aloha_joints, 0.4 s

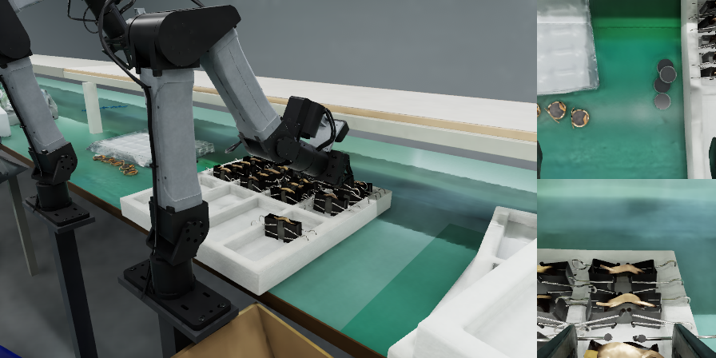R joints -5 90 33 30 -4 -4, 420 -256 115, 90 -1 -44, 0 -100 3, 56. L joints 13 76 99 -84 7 10, 273 270 323, 49 -2 -87, 0 -100 2, 98. Camera -288 -689 400, 70 63 -35, 67 -74 0
[0.218, 1.330, 1.722, -1.467, 0.126, 0.181, 1.00, -0.090, 1.566, 0.578, 0.532, -0.065, -0.062, 0.57]

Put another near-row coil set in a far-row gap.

[0.218, 1.330, 1.722, -1.467, 0.126, 0.181, 1.00, -0.092, 1.593, 0.607, 0.554, -0.079, -0.038, 0.46]
